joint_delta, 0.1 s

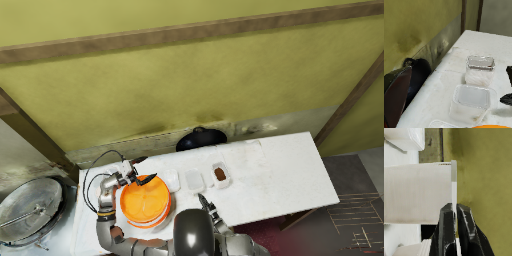R joints 1 -31 53 -14 -69 24 -18, 258 -33 101, 89 45 -1, 1 0 100, 2. L joints -37 74 4 6 -62 33 -65, 320 167 331, 46 -88 -10, -89 -46 -2, 81. Camera -100 7 1187, 57 -2 -82, -7 -100 -2

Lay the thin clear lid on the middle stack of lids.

R491505498507504498503499 L500500500500500500500501
